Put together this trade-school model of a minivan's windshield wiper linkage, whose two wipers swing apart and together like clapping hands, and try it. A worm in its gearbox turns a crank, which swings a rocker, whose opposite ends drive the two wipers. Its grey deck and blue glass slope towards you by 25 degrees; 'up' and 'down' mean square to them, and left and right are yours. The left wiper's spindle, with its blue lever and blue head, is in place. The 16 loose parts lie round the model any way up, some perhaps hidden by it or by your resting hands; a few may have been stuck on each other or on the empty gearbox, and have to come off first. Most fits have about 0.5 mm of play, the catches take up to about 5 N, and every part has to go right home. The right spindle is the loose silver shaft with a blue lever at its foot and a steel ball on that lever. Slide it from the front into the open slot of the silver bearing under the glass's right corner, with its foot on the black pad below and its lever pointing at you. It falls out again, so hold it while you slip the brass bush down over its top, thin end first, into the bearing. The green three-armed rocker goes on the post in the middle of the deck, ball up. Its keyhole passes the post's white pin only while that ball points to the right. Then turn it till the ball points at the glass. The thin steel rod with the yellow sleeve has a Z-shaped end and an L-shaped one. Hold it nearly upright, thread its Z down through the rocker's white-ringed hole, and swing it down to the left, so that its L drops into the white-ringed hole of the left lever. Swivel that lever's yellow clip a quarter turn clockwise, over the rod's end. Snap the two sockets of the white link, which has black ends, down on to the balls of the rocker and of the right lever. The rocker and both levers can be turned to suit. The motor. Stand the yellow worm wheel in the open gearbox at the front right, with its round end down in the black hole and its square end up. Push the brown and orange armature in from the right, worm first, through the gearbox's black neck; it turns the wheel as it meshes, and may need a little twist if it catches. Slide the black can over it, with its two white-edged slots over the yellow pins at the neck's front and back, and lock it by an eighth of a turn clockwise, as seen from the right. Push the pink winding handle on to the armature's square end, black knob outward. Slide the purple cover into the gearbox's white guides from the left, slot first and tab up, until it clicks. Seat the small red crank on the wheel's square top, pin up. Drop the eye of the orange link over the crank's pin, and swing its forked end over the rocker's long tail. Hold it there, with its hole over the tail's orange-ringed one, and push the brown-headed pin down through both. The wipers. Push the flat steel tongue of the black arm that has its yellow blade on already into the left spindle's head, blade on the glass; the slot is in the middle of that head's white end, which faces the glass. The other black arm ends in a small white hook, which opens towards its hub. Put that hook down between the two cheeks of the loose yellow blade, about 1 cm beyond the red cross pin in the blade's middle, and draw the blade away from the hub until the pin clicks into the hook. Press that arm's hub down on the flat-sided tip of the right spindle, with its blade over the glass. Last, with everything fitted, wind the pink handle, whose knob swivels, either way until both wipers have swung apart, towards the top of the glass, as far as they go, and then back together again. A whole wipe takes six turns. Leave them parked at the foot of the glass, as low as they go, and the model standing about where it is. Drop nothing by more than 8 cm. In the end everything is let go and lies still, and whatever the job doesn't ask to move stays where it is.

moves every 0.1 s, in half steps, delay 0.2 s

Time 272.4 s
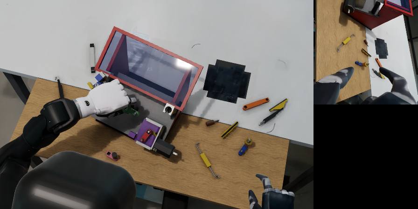C566 R562774318474561574528431567041e595732229 L478787375529594520586465538024e397796338

L495502504
L497500503
hold
hold
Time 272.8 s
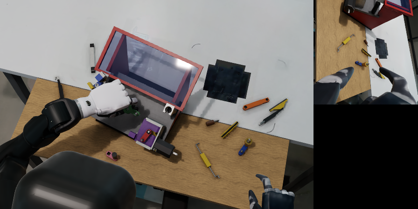C566 R562774318474561574528431567041e595732229 L479787375529594520586465538024e396795339

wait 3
L501504504
L504508505502498499490
L504512505504498501490
L503512503
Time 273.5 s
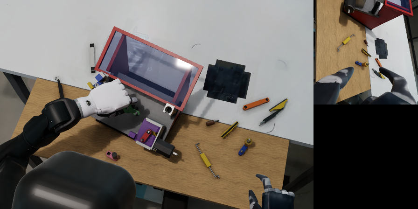C566 R562774318474561574528431567041e595732229 L479787376529593521586465538024e396795339

L502510499e494498500
L500508500e494496500
L498504501
hold
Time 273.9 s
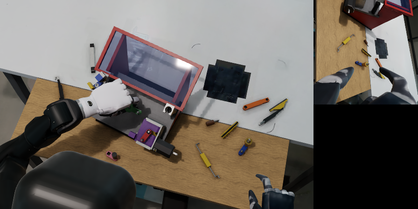C566 R562774318474561574528431567041e595732229 L480788376529593523585464537024e396795339

hold
hold
hold
L497502499502498499490
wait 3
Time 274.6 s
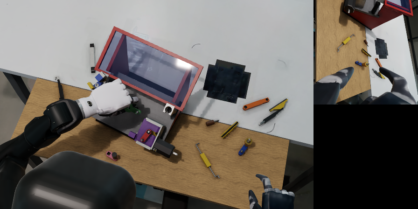C566 R562774318474561574528431567041e595732229 L479789377529593523585464538024e396795339

hold
L501502502
L501504502
L501506502
L501508502
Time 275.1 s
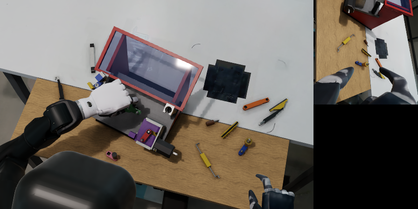C566 R562774318474561574528431567041e595732229 L479789377529593524585463538024e395795338

L501508502
L500508500
L502508499e492494503
L503510501e493494504
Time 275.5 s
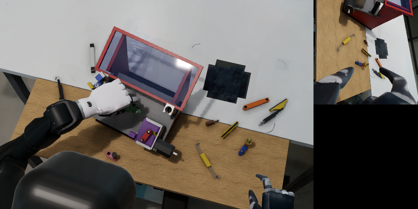C566 R562774318474561574528431567041e595732229 L479789377529593524585463538024e395796338

L499510503
L501510502497500503490
L501508502
L503508501
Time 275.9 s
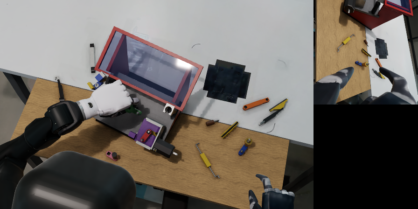C566 R562774318474561574528431567041e595732229 L480791377529593524585463538024e394795338

L501508502
L500508500
L500508500
L500506500
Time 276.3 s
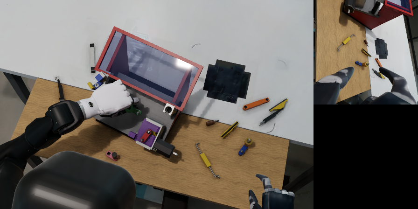C566 R562774318474561574528431567041e595732229 L480792378529593523585464538024e394795338

L500504500
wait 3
L501506502
L501508502
L501510504
L501510504
L501510504
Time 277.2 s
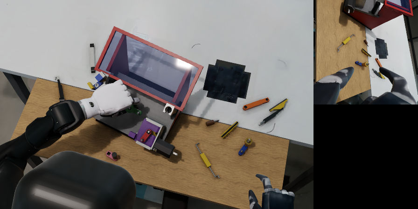C566 R562774318474561574528431567041e595732229 L480793378528593523585464538024e394795338

L501508504
L499508503e491494503
L498506501e489492504
L497504499
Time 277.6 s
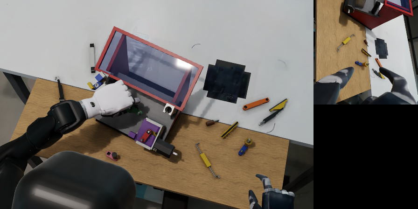C566 R562774318474561574528431567041e595732229 L480794379529593523585464538024e394796338

hold
hold
hold
L501500497496488495490
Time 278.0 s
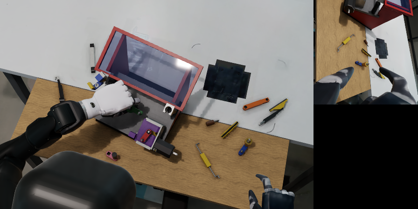C566 R562774318474561574528431567041e595732229 L480794379529593524585464538024e394796337

L503500497494476489490
L503500497495470487490
L502502495493470486490
L502502495491470486490
L503502497491470486490
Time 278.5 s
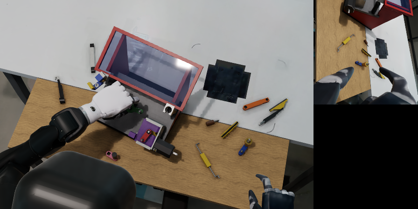C566 R562774318474561574528431567041e595732229 L480794379530592526576460552024e397800334

L505500496492470484490e570554446
L505500496492470484490e582556438
L505500496490468482490
L504502494490470482490
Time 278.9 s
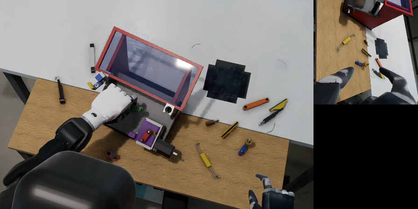C566 R562774318474561574528431567041e595732229 L481794379532590529559457568024e406807327

L505500496492470484490e580530443
L505500496490470484490e593526437
L505502496490468482490
L505502496490470484490
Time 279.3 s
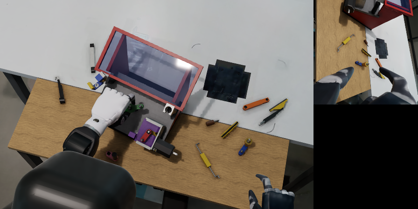C566 R562774318474561574528431567041e595732229 L481794379534588532539456581024e420814317

L504502499490470484490
L504502499490470484490e598498433
L504502499490470484490e606490426
L504504499490468482490
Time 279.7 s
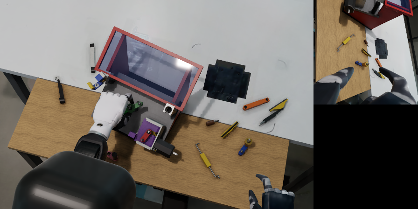C566 R562774318474561574528431567041e595732229 L481794380534587535516457589024e434815308

L505504496492482490490
L506504498496494495490e525494481
Le511496490
hold
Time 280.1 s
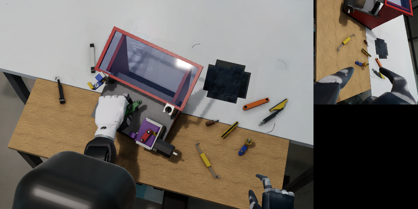C566 R562774318474561574528431567041e595732229 L481794380535586538498461592024e448814298

hold
hold
L502502499500502500526
L502502499500502500526
L502502499500500500516
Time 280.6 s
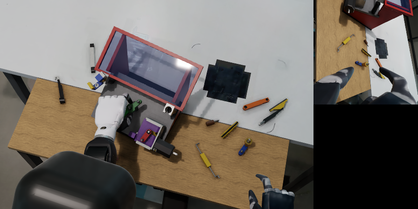C566 R562774318474561574528431567041e595732229 L481794380536586538497461592025e449813297

L496498501500498500505
hold
L496496501
hold
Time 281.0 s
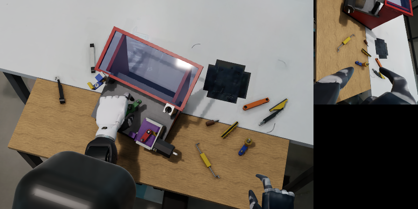C566 R562774318474561574528431567041e595732229 L482795380536586537498461592039e449813297

L495494498
L494488494
L490478491
L490472489e522490497
L494478496e520492495
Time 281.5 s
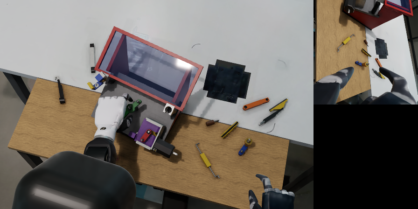C566 R562774318474561574528431567041e595732229 L480794378535587536498463593039e450813297

L501488497
hold
hold
hold
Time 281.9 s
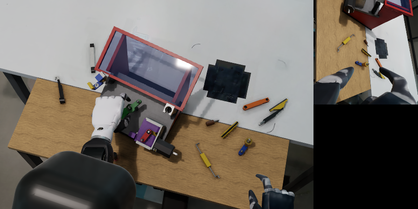C566 R562774318474561574528431567041e595732229 L479791378535586536498462592039e451812298

R494512506503488490486 L486488496497516497500
R489522512506476479486 L470478493493530492500
R492528513506474479495 L436474503507526489496
R493524517506476481500 L414478508518520490500
R494520515503482484500 L422492506515512495500
R494516513504484486500 L418502502511508496500e411520499
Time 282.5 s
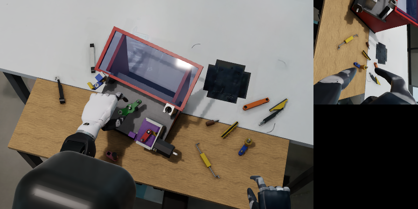C566 R560779320471563572505426567028e595734230 L473786375551581528515460590039e439815305

R492514513506482485500 L422498495511512494500
R492518513503480484500 L410498497511508494500
R495510510503488490500e500520500 L435502501508504497500
R496508512503488490500e500520500 L439502495506502498500
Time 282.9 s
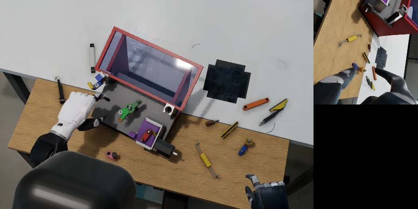C566 R558782322469564570491425565028e596737232 L461785375558576529520453586039e424818306

R490528501500484487500 L436494486507508496500
R491534505499482485500 L417492486509506495500
R494514508502488493500 L439500493
R495508510503488490500 L442500490502500499500e431494477
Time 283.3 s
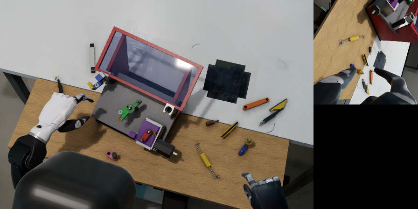C566 R557785323467566568475425561028e596740233 L448782372564571530522445581039e408819303

R491512511504484486500 L441490482503504497500e423490471
R492516513505482484500 L420488483506500498500
R494510513505488490500 L446496489
R494510513503488490500 L447496486
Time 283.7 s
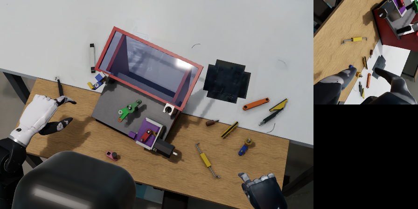C566 R556787325467567566464426557028e596742235 L438780370566568531522443579039e396818299

R491514511504482486500 L442486480501500497500
R490516514505480484500 L425480479
R494508513503488490500 L449492486
R492510513503486490500 L447492488499494503500
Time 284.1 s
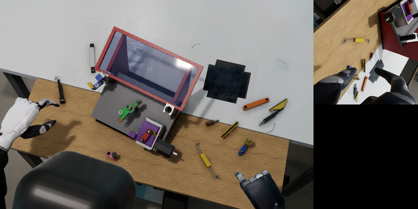C566 R555790326466569564452429551028e596744238 L427777367568566532521441578039e386816294

R490518514505480484500 L440486480496494501500
R491516516505482484500 L437486483497492503500
R487514519507478483500 L465496491497494503500
R486520520507472478500 L490502495
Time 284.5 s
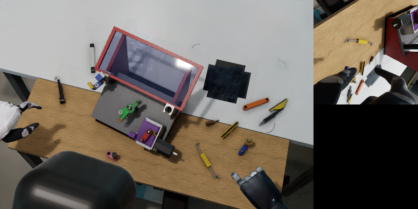C566 R553793328466571562440433544028e597746242 L416775364566567534519441579039e379813290

R485520524507470477500
R484518527509470476500
R482516527509468478500
R480518528509468478500e497492566
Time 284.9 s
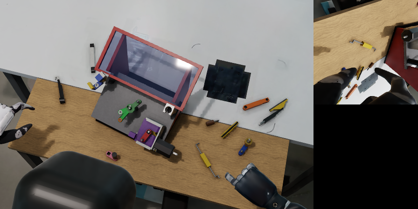C566 R552799330467575557422444529028e597749248 L414775363565568535518442580039e376811288

R481516530509470476500e497486571
R483498544516468473500
R481494544518468477500
R479514531509468478500
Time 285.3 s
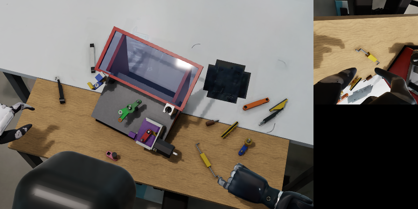C566 R549805333469579553408460506028e596749260 L413775363565568535518442580039e376811288

R477520525507468477500e487482572
R476518529509468476500e483476575
R477498544515466476500
R476496546516468478500
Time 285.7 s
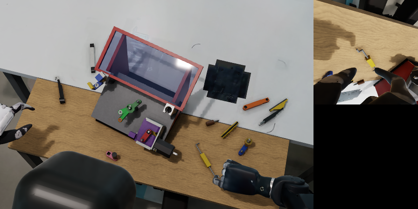C566 R547813333472584547404474489028e594748269 L414775363565568535518442580039e376811288

R477512531511468475500
R477518525509468476500e473474568
R477516525506472481500e471474569
R476500540512476485500
